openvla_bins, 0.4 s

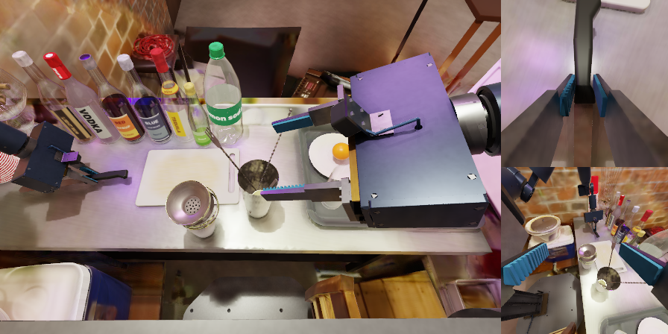R 34 -12 281, -86 14 49, 17 -83 53, 91. L -447 29 676, 39 44 81, 18 83 -54, 22. Base. Head 0 57. Camera 618, -1 -54 -84

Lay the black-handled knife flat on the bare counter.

128 128 128 128 128 128 255 126 133 138 129 128 128 0 128 128 128 128 128
